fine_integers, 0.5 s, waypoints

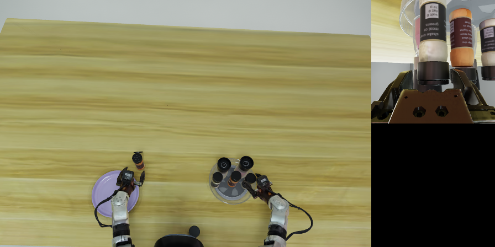R 334 -268 116, 74 45 -50, -51 86 1, 50. L 353 201 79, 88 -16 -45, 17 98 -2, 65. Camera 21 -2 1218, 44 0 -90, 5 -100 2
33414,-26842,11576,-5489,20359,3328,4976,35269,20144,7903,1664,20279,-1264,6523

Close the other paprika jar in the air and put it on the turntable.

32938,-25711,14759,-6423,19709,4100,5132,37092,19795,6969,1696,20319,-1201,6606
